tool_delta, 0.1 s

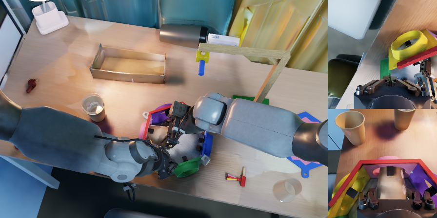R -12 1038 369, -45 89 9, 20 0 98, 67. L 38 990 256, 45 88 15, -32 1 95, 4. Camera 1089, 0 91 41, 100 0 0

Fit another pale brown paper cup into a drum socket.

R521499512500500500465 L500500500500500500496
